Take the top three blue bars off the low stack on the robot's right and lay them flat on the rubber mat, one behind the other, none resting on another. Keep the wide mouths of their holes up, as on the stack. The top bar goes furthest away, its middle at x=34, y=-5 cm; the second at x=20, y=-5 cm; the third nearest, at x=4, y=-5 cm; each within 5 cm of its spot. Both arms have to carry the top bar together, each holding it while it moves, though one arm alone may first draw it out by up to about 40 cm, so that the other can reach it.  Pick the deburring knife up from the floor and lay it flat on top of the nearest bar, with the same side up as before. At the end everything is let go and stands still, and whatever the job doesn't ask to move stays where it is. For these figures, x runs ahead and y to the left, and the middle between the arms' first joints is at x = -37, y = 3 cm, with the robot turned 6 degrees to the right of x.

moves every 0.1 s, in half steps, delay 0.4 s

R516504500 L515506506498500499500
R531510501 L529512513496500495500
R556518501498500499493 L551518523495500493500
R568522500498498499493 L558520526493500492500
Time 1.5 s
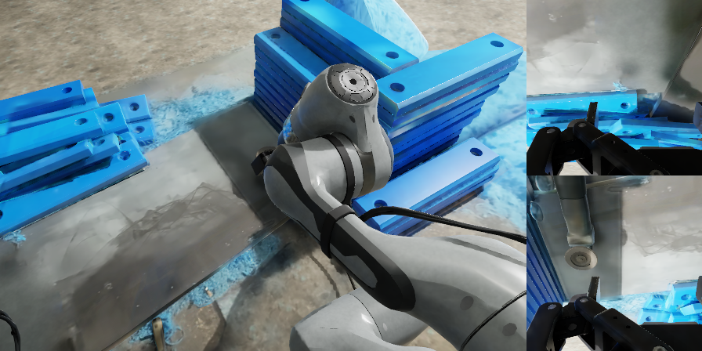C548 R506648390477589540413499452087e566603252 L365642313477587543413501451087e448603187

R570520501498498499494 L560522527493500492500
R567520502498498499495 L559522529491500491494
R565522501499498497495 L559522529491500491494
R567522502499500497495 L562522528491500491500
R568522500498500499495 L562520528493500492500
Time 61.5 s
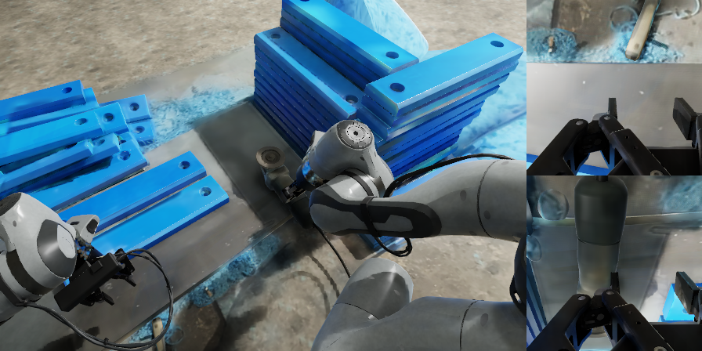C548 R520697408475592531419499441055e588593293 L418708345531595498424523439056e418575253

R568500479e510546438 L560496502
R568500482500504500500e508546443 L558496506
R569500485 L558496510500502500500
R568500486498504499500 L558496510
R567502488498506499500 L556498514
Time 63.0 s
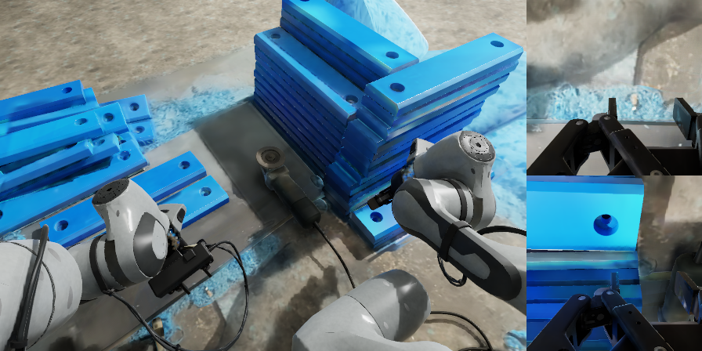C548 R575694400479592534414499450055e590614260 L461706350531595496420524444056e425576257

R564514529 L552498521500502500500
R562514533 L554500522
R559514534 L553500524
R558516535 L553500524500502500500
R560516536 L553500524
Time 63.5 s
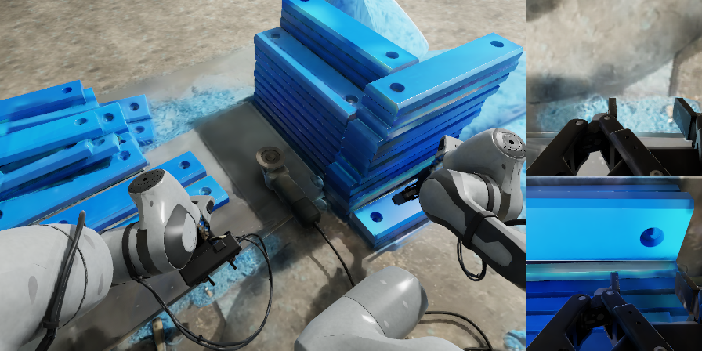C548 R592696405479591535413499451055e595615265 L476706355531595495419524446056e427578264

R562514537 L553500524
R561514535 L555500525500502500500
R560514536 L555500525
R560514536 L552502525
R558514535 L552502525
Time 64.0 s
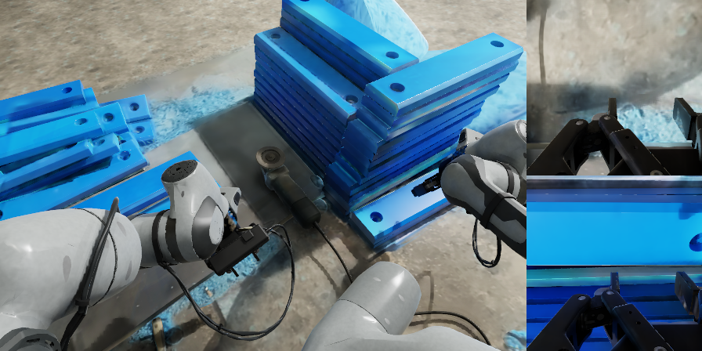C548 R608699413479591535413499451055e602617275 L489706361531595495418524447056e430580272

R558514535 L552500525
R560514536 L554500526
R560514536 L552500525
R559514538 L552502525
R560512536 L551502527
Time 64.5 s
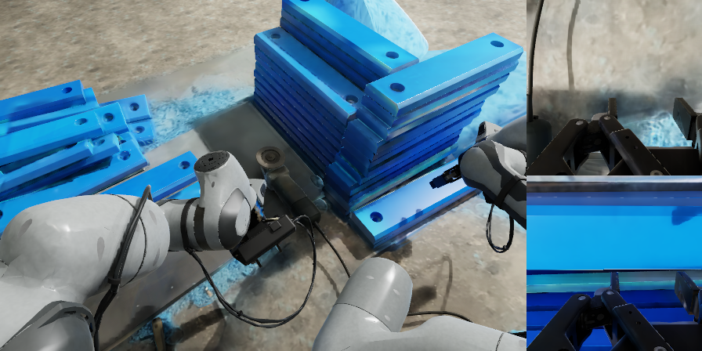C548 R624701422480592535413499451055e608621285 L503706367531595495418524448056e434585280

R560512536 L551502527
R560514536 L551502527
R561514539 L553502528
R561512539 L552500530
R562512537 L550502529
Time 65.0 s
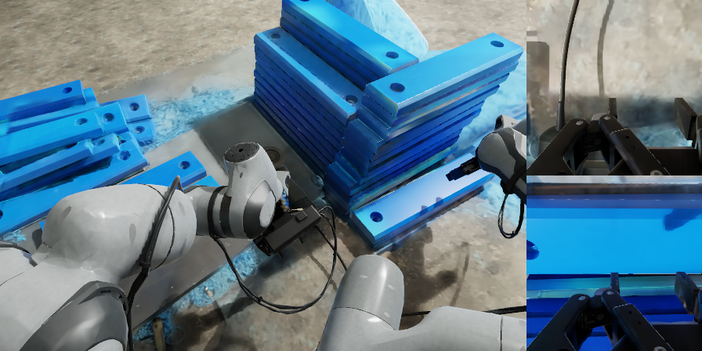C548 R640704431480591535413499451055e613626297 L516707373531595495418524448056e439591287

R562512537 L550502529
R562512537 L551502527
R561512539 L542500523
R556510535 L527500517
R549510531 L518498512
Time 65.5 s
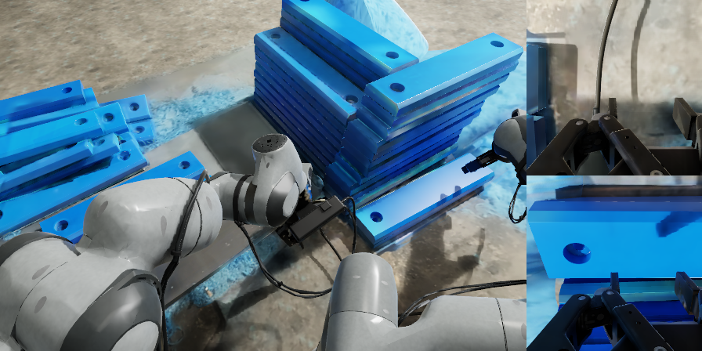C548 R655707440479592535413499451055e616633310 L530708380531595495418524448056e445598294

R538508522 L515498510
R531506519 L511500506
R526504516
R522502514
R516504513
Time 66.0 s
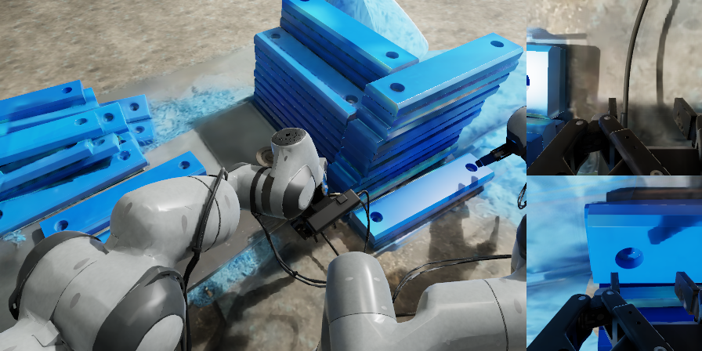C548 R669709449479592535413499451055e616640325 L538708384531595495418524448056e449604298

R513502509
R513502509
R513502509
R513504509
R510502507
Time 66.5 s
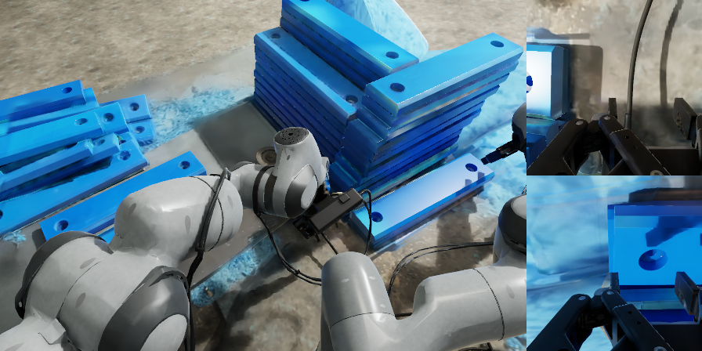C548 R675710452479592534413498451055e614644334 L539708385531595495418524448056e450605299

R504500505
hold
hold
hold
hold
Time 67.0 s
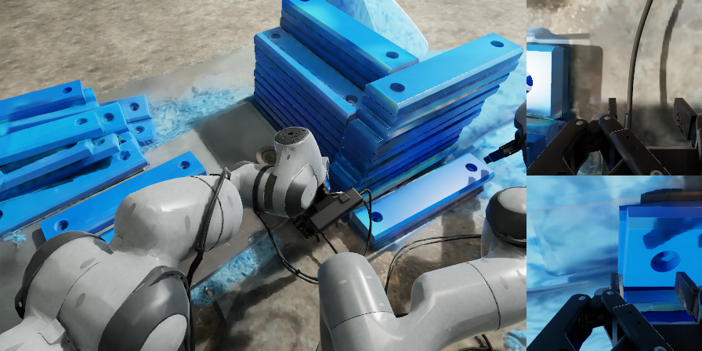C548 R678711454479592534413498451055e612647340 L539708385531595495418524448056e450606299

R496512507 L509502505
R492524514498502499500 L518506509
R487548525 L530512516
R486562531 L533516520500502500500
R491548522 L523512517
R499530511 L519508515
R503518499 L520508513
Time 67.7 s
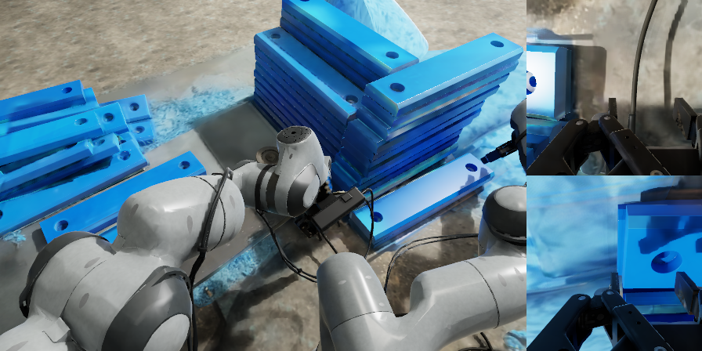C548 R676714455479592534413498451055e612648342 L541708386531595495418524448056e451607300

R503524499 L526512514
R501528503 L527514517501500498500
R501516503e501498498 L525510518
R502502501e502492496 L523510517
R502496501501502498460 L526510514
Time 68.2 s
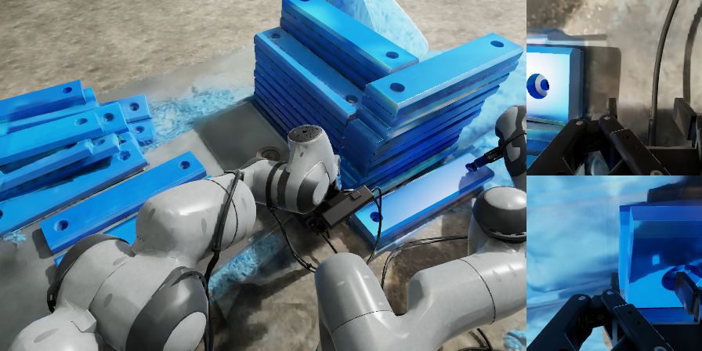C548 R674724459479592534412498452055e611653345 L547711389531595494418524449056e455614303

R500496500501500498460 L528512515
R498500499500500500460 L526512516
R499498497500500500460 L523510517
R500494500501500498466 L515506510
R500490500501500498466 L507502504
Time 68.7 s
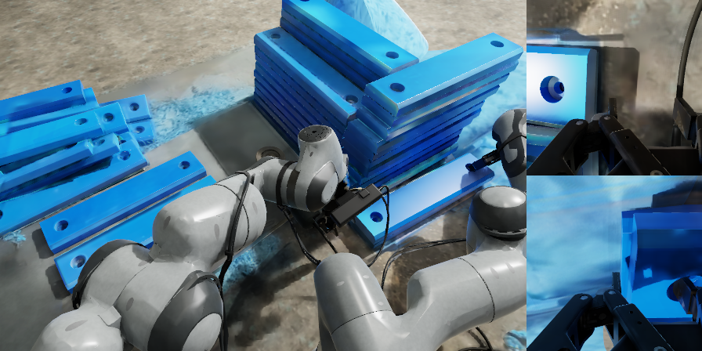C548 R674727459480592534412499452047e610653345 L553713392532595495418525449056e459622305

R491486495501500498466
R482480491502500496490
R467482485
R458486477
R469492486e512468461
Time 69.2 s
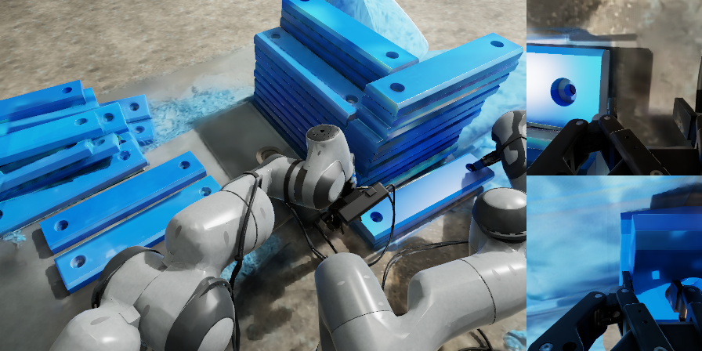C548 R674727459480592534412499452034e611653343 L557715395532595495418525449056e462628307

R474490489e506470472
R479486493
R471488491
R478492491
R486490492
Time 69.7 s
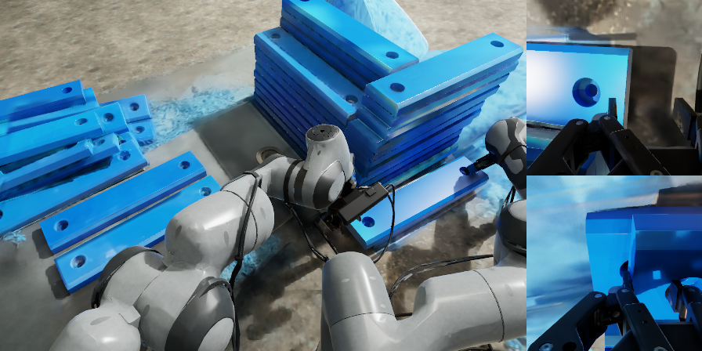C548 R668726455481592535412500452034e615647332 L557715395532595495418525449056e462628307

R487488495
R482490495
R483490493
R485490494
R485490494
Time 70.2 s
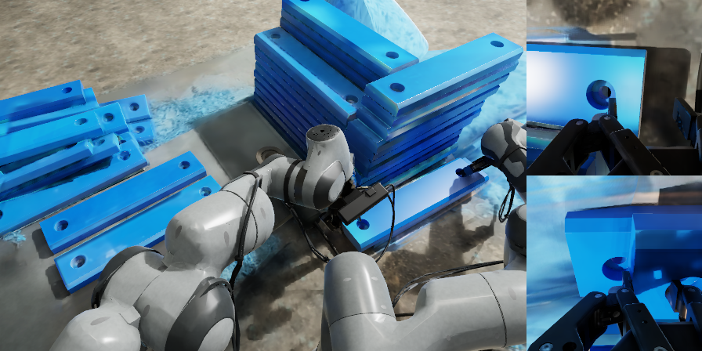C548 R663726452481592535412500452034e616643328 L557715395532595495418525449056e462628306

R489490499
R495490502
R498490504
R498490504
R498490504
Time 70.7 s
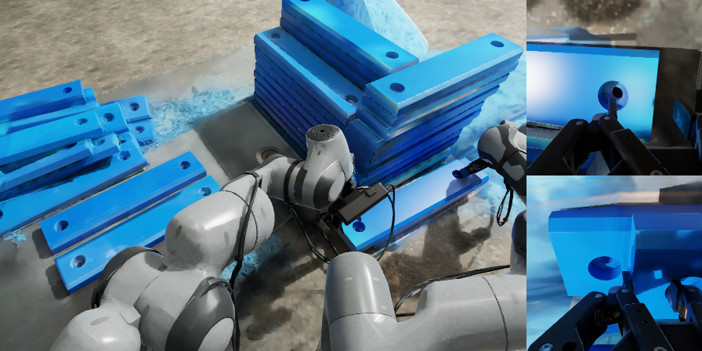C548 R660726451481592535412500452034e617641325 L557715395532595495418525449056e462628306

R498490504
R499492502
R500494500
hold
hold
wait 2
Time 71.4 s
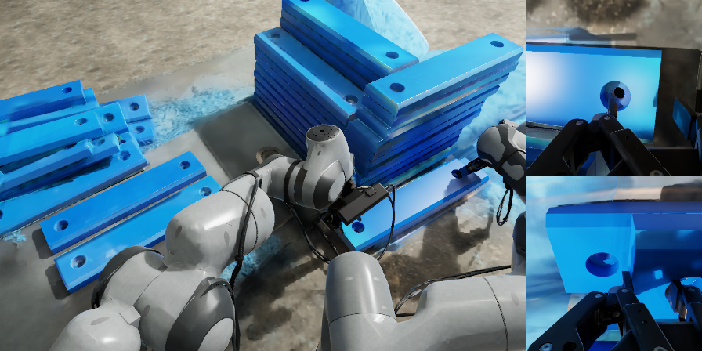C548 R659725451482592535412501452034e617640324 L557715395532595495418525449056e462628306

hold
L504514502501502498500
L506528501
L511542501
L511540501
L510528503
L505520503
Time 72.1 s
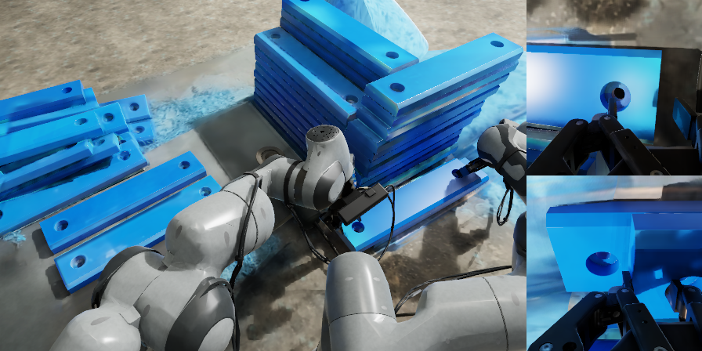C548 R659724451482592535412501452034e617640324 L557716395532595495417525450056e462629307

L503518504
L502518501
L501512503
L501512503
L501512503
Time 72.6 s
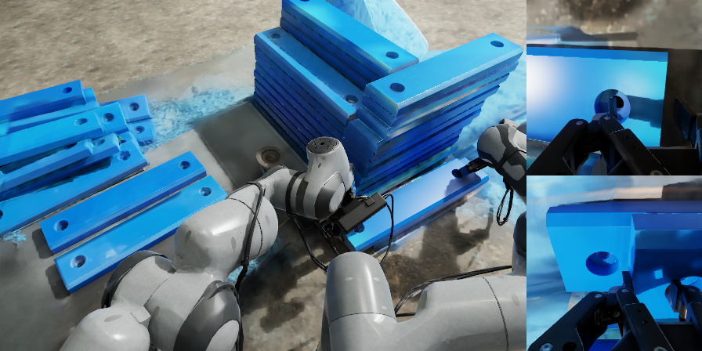C548 R659724451482592535412501452034e617640324 L559724394533594495417526450056e464634308

L501518503
L504512502
L504504502
hold
L499500502500500500460
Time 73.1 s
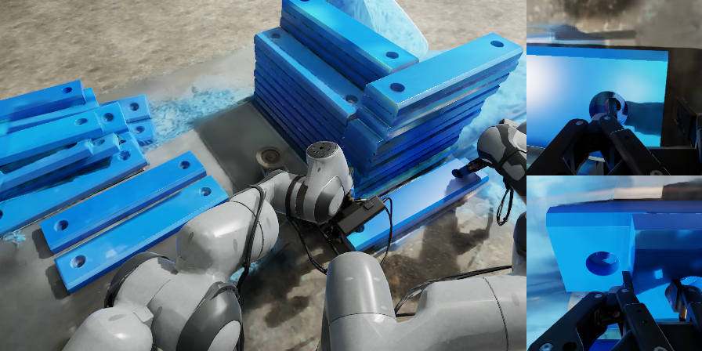C548 R659724451482592535412501452034e617640324 L559728394533594495417526450056e464635308

L499502502499500502460
L499500502500500500460
L502500501500500500460
L500500500500500500462
L500500500500500500462
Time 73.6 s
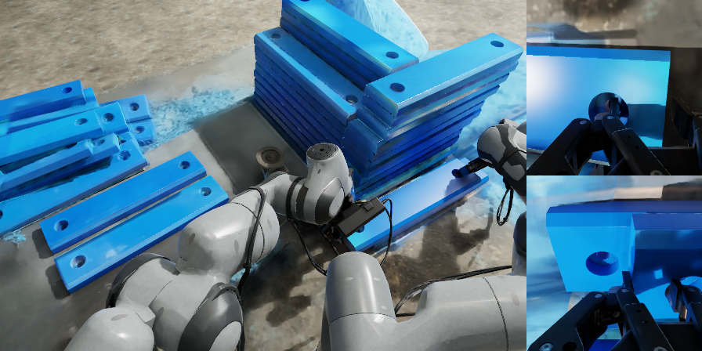C548 R659724451482592535412501452034e617640324 L559729395533594495417526450047e464636308

R501490498 L498488499500500500462
R499480497 L499476497
R498448495 L497440494
R497422489498500504490 L496406491499500502490
R485412481 L483392480
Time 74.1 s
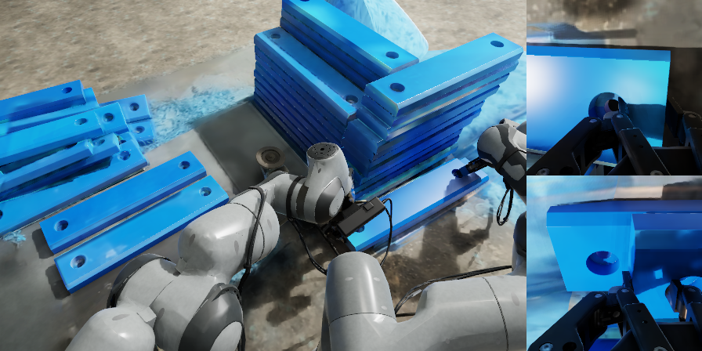C548 R659724451482592535412501452034e616640324 L559729395532594495417526450038e464636308

R476420473 L474400473498500504490
R454456467 L455442460
R445480459500498500490 L446468453498498499490
R441494462 L446484453
R444490461500498500490 L445482455
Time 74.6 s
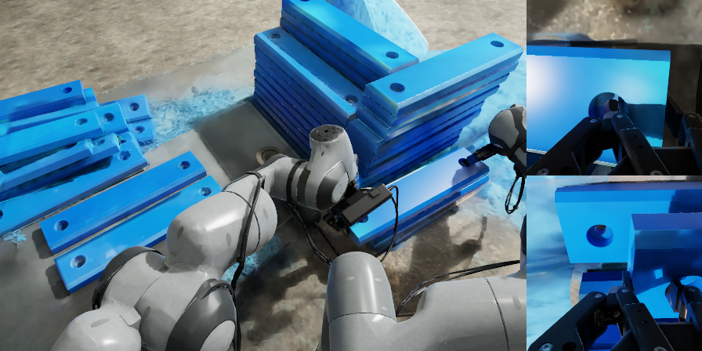C548 R658708449480592535412499452034e615633320 L558712392531595495417524450038e462625305

R445486462 L447474456501498498490
R445486462498498499490 L447476454
R444488461 L447478456
R445488462501498498490 L447480456501498498490
R445488464e486486450 L447478456
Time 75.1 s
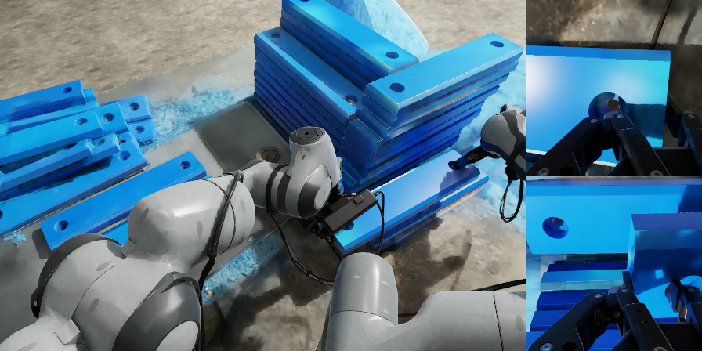C548 R644703440479592534413498451034e613624307 L544706382530595494418523448038e453606298

R444488461e486488450 L447478454
R445486462501498498490 L449478455499498497490
R446486465 L448478457
R445486464501496498490 L448478457502498496490
R445486464 L448478457
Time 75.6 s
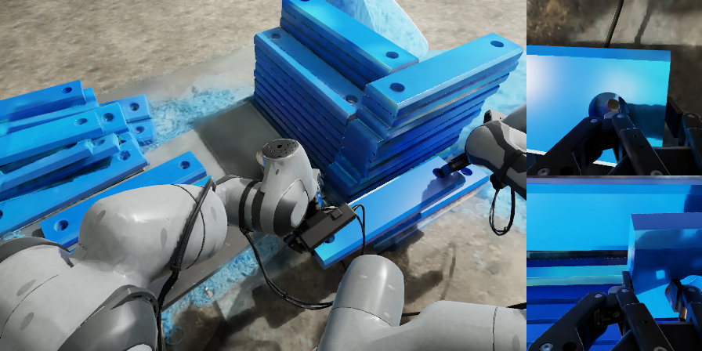C548 R628700430479592533414498450034e609617296 L530704371530595495418522447038e444593288

R447488463 L448478457502498496490
R447488463 L448476457
R446486465501498498490 L447476458501498498490
R448486466 L450476458
R449486464 L450476458501498498490
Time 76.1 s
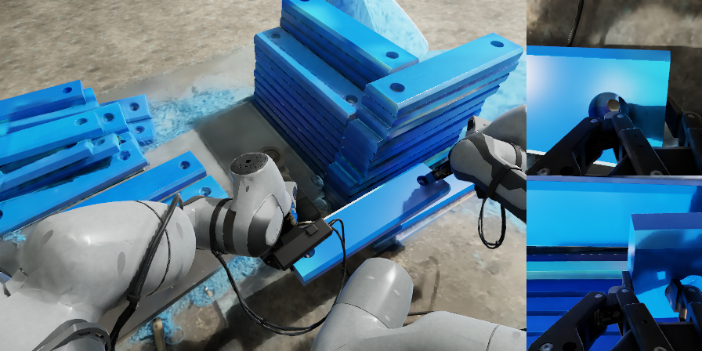C548 R613698421478592533415498448034e604613285 L516701359530595495419523445037e437584276

R447484463503498499490 L448478457502498496490
R446484465 L449478459
R446484465 L447476458504498497490
R446484465503498499490 L449476459501498498490
R448484466 L449476459
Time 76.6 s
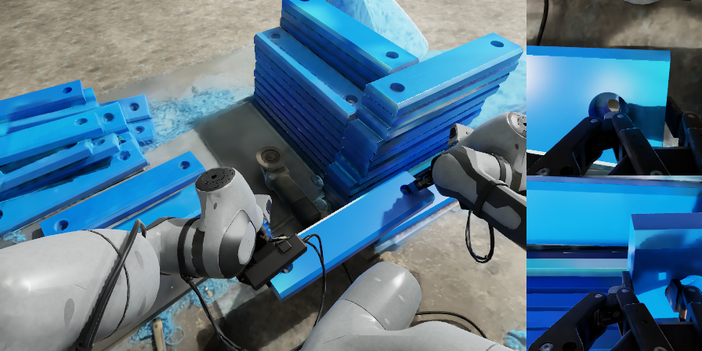C548 R599695411478592532415498447034e597610274 L503698348530595495420522444037e432578262

R444486468501498498490 L447478463501496498490
R442484474 L444480465
R441486475501496498490 L444480468
R440486482 L441480475
R439486488 L441482482502498496490
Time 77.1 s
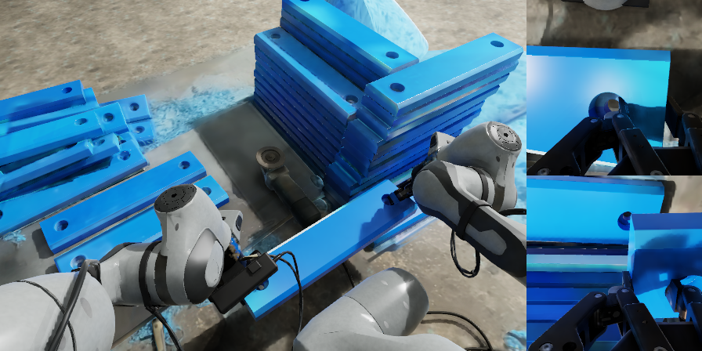C548 R584693402477592532416498445034e590610264 L489696337530595496421522443038e426575246

R436488493503496499490 L440484486
R436490502 L438484492
R435490506 L438484501501498498490
R437490512503496499490 L438484506
R435494515 L440488507501496498490
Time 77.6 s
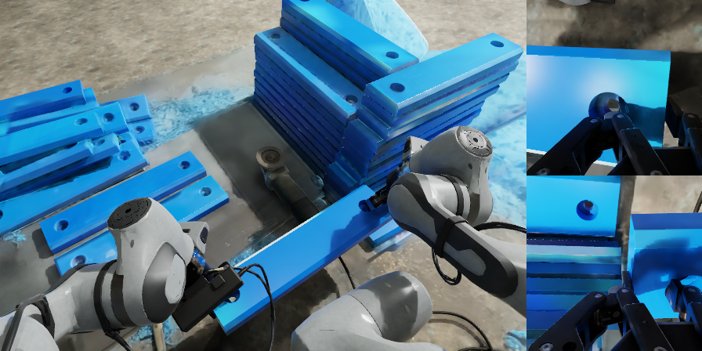C548 R567691396477592531417498444034e586611258 L473694330530595496423522441038e422575232

R434498517 L440492507
R436498518502498501490 L440494511
R434502517 L437496512502498496490
R436504518502498501490 L440498511
R437506516 L440502511
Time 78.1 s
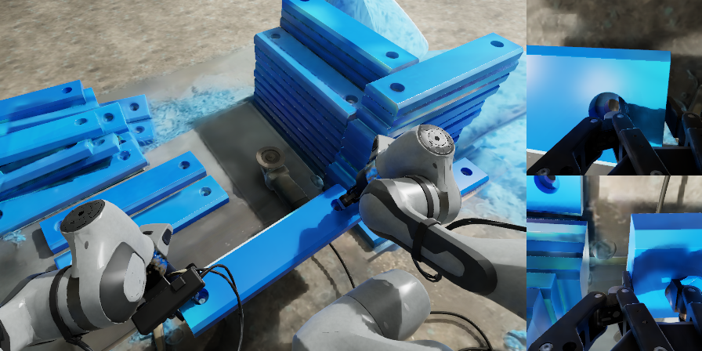C548 R549691397476592531419499442034e587609262 L457694329530595497424522439038e420576227

R436510518 L439506513
R438512519e503468567 L438508515
R438514519503498499490e499466570 L440510516503498499490
R438516519 L440512516
R439520517 L440516516
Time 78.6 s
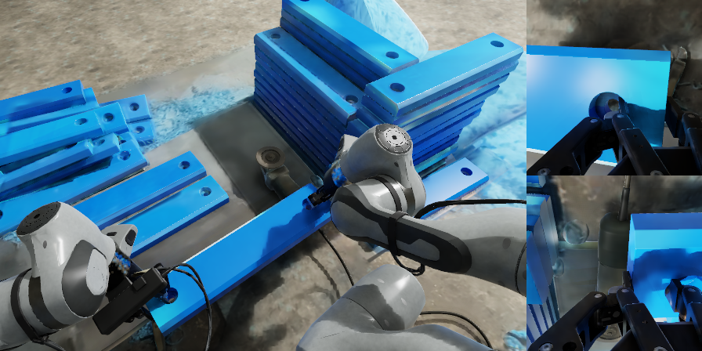C548 R532693400475592530420498441034e589601275 L441696331531595497425523438038e419576227

R440522516 L439518517
R439520517 L438518519
R438520519 L438516519
R439522517 L439516517
R437524516 L437518516
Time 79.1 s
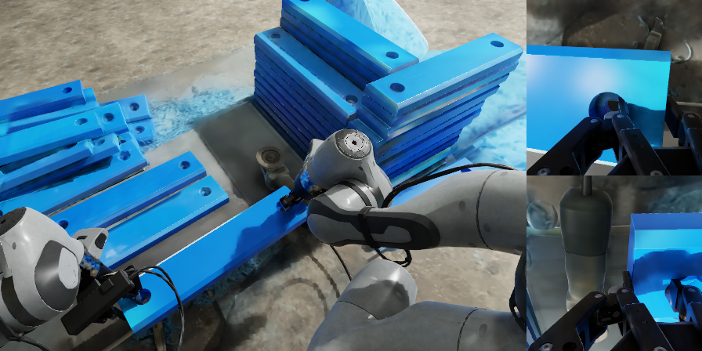C548 R515699403475592530420498440034e584590293 L424702332531595498425523438038e418575234

R439522517 L438518519
R439522517 L439518517
R436524518 L437520516
R438524519 L439520517
R444522516 L444520516
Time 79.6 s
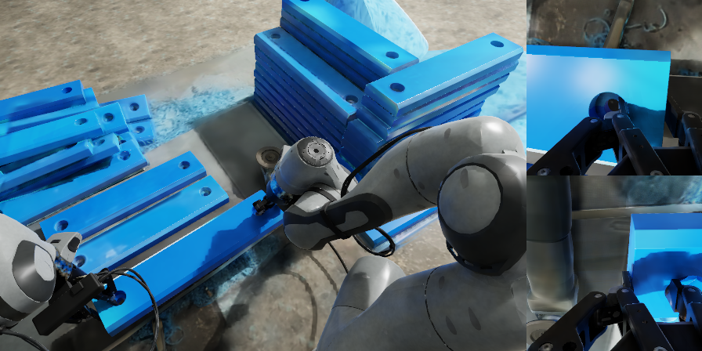C548 R500706405475592531420498440034e567580312 L409709335531595498425523438038e416575245

R456526515 L458522514
R468528513 L470524514
R483518511 L485514510
R491520509 L491516509
R495524509 L497516505
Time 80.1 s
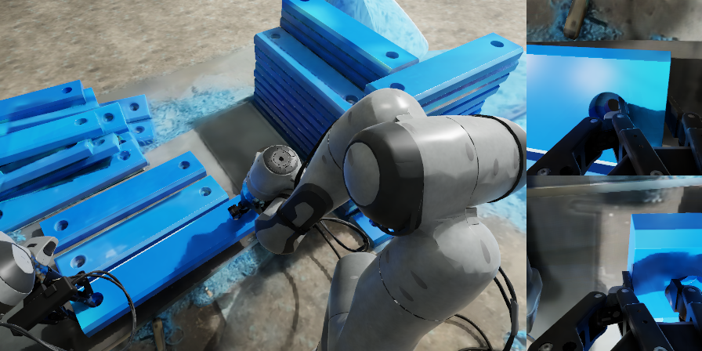C548 R485714407476592531420499441034e546577325 L393717337531595498425523438038e412576257

R497524505e475508525 L499518506
R497526505e476510528 L497516505
R498526508e478510529 L499510506
R501526507e481512531 L502510505
R501522507 L501506507
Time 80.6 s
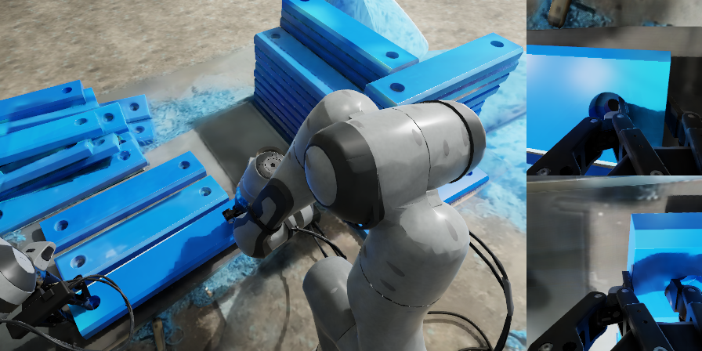C548 R481719408476592531420499440034e535578330 L390723338531595498425523438037e411578264

R501516507 L501504507
R502512505 L501502507
R502514505 L501506507
R500510504 L501500507
R500502504 L501494507
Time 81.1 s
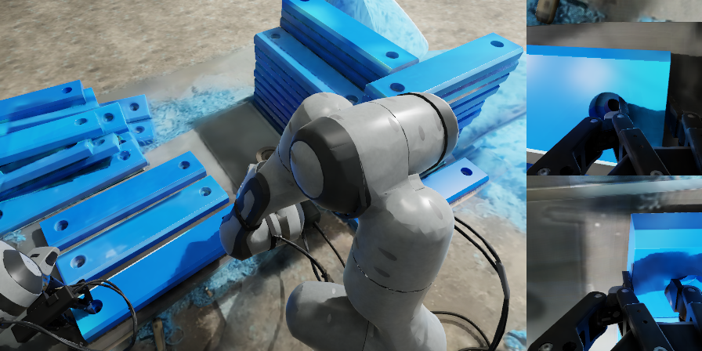C548 R481725408475592531420498440034e531580335 L390728337530595498425522438037e410579269

L499496506
L499496506
L499496506
L499496506
L500496504
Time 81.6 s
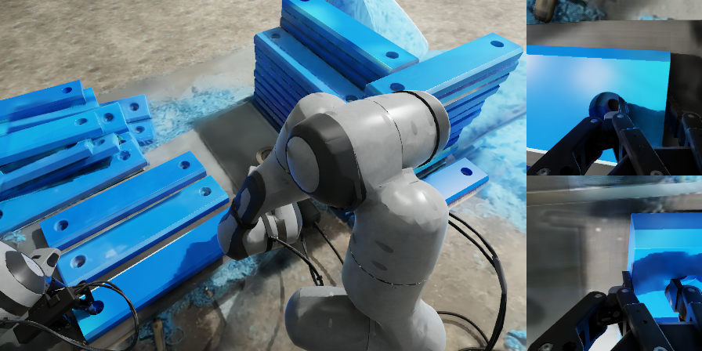C548 R481727408475592531420498440034e531581338 L390729338531595498425523438037e410580270

L500496504
L501496503
L501496503
L499496502
hold
hold
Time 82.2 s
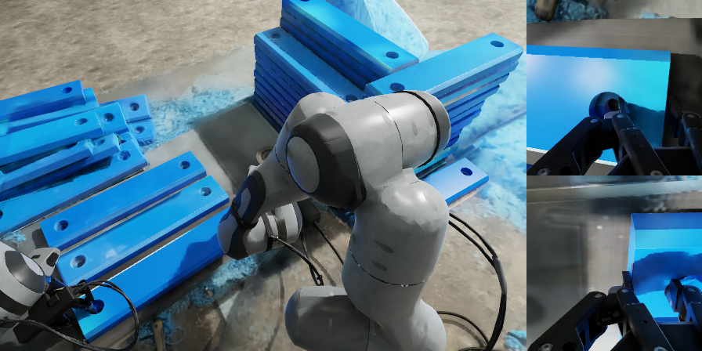C548 R481726409475592531420499440034e531581338 L390729338531595499425524438038e410580270

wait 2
R500500500500500500521 L503498499500500500518
R500500500500500500521 L503498499500500500518
R500500500500500500521 L503500499500500500518
R498502499498502499515 L500510491497502501510
R498504499498502499507 L498514492
L498506499
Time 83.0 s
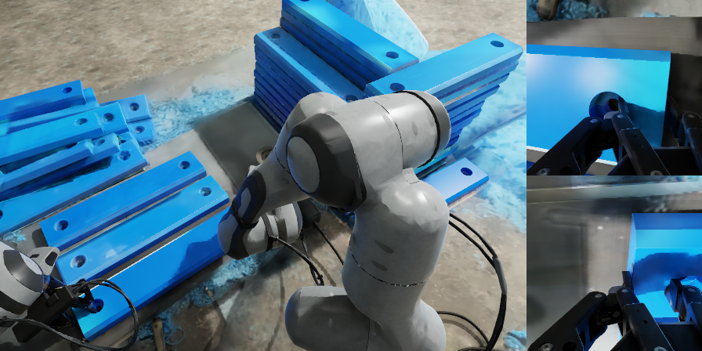C548 R481726409475592531420499440036e531581338 L390728339532595499426524438041e410580270

hold
hold
hold
hold
hold
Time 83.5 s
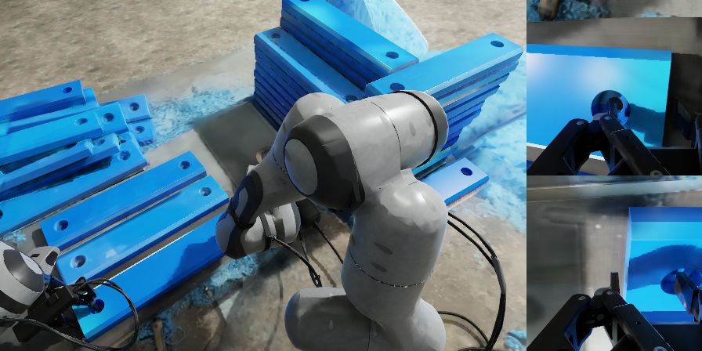C548 R481726409476592531420499440055e530581337 L390728339531595499425524438055e410580270

hold
hold
R500484500 L500482500
R500468500 L501466498
R511432506492502494500 L523442492501504503500
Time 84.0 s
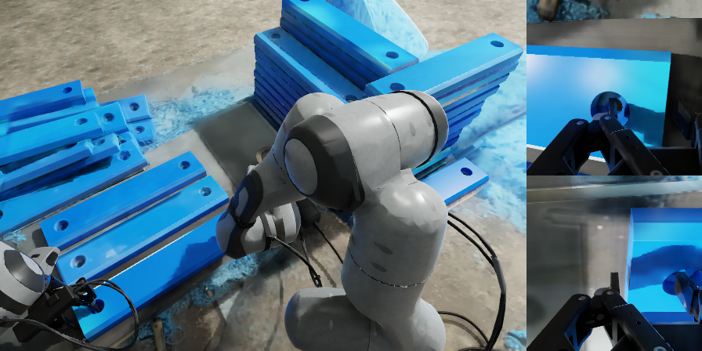C548 R481727409476592531420499440055e530580337 L390729338531595499425524438055e410579269

R512450499489500492500 L522460489
R512422502480502487500e601484443 L537456486501506507500
R534410518478502482513e621488442 L550478483501510512500
R559392538479504480513e634492440 L571484481503512515500
R584378560485504476511e631494432 L573502478504512514500
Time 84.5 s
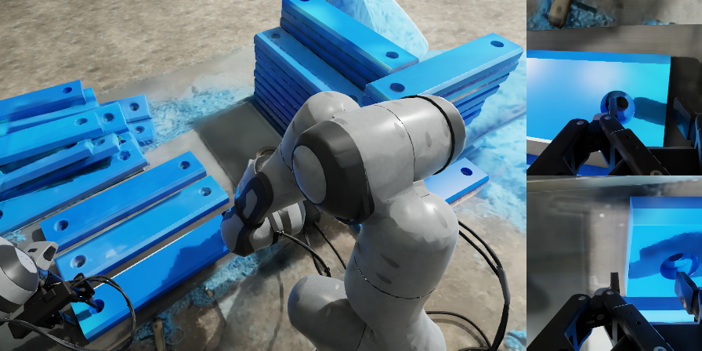C548 R481721409476592530420499440055e533579332 L392721338531595499424524440055e411578263

R583388558492504477513e604494433 L533506488502506508500
R593388563493506478511e590498437 L536498492502506508500
R595398560492506480509e571500447 L550496486503512511500
R579420547491504484500e549504467 L575498479503514515500
R547456527490500490508 L569500480504512514495
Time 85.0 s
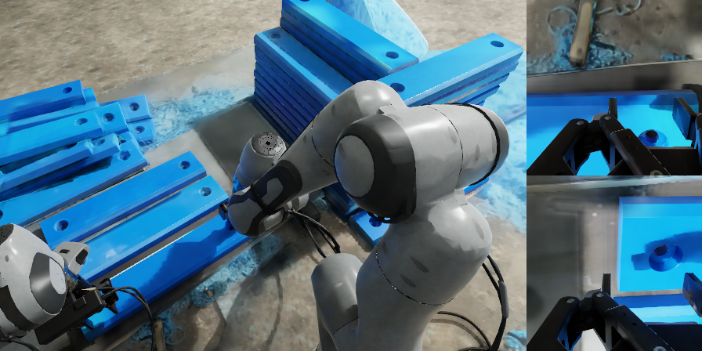C548 R482715409478596517421493440069e546578330 L406718334521598498416517448055e416575251

R527480517493500492508 L559500484502510513495
R528480519494500494507 L552500487503510511500
R525482513496500495500 L541498488503508511500
R512492507 L530500491502506508500
R503500499 L525500491502504505500
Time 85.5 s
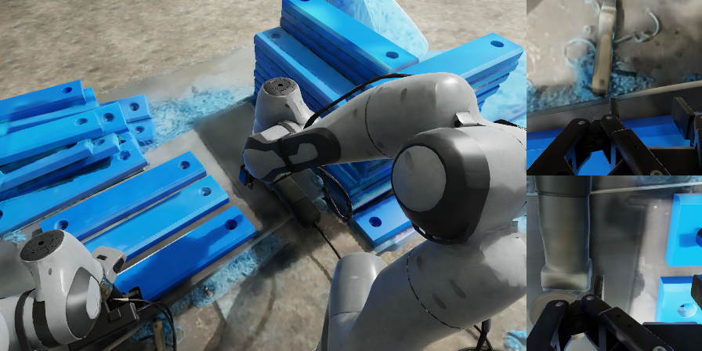C548 R498697420490599511418498442084e559578322 L420718330511599498410509458052e419574245

L523498494503504504500
L517498493
L514498494501502503500
L514500496500502504500
L515498497
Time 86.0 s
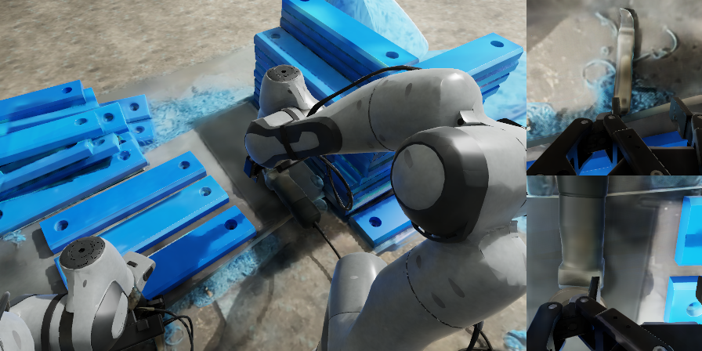C548 R502694422492599509418499442087e559579322 L430718328504600499407503464050e422574242

L515498497501502503500
L511498497
L505498498
hold
hold
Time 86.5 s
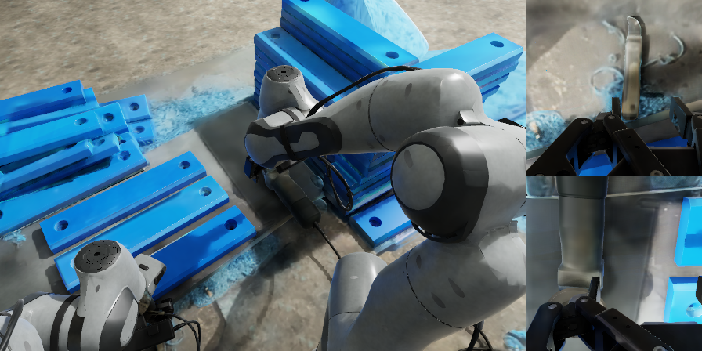C548 R502694422492599508418499442087e559579322 L433718327501600500406501466050e423574241

hold
L501514498
L502532496
L503554499
L504558502
L503550504
L503534504
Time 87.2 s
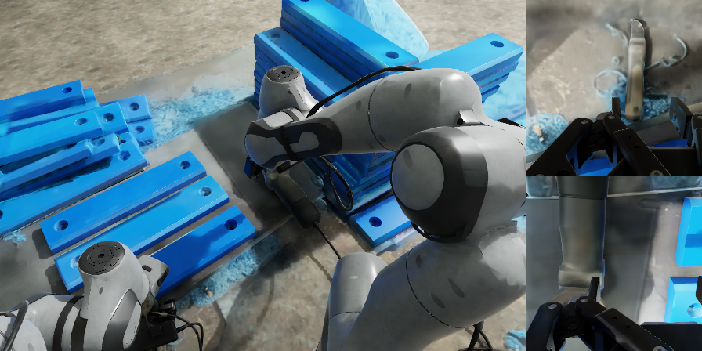C548 R502694422493599509418499442087e559578322 L435719326501600500406501467050e423575242

L501526503
L499524502
L499522502
L501516503
L501514503
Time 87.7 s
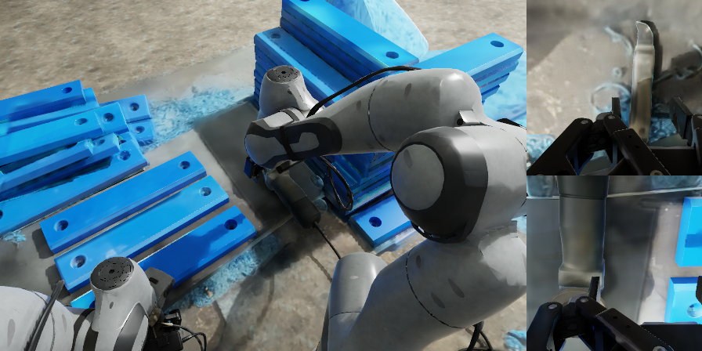C548 R502694422493599509418499442087e559578322 L435731326501600500406501467050e424576256

L501514503
L501518503
L501512503
L499508502500500500460
L499506502500500500460
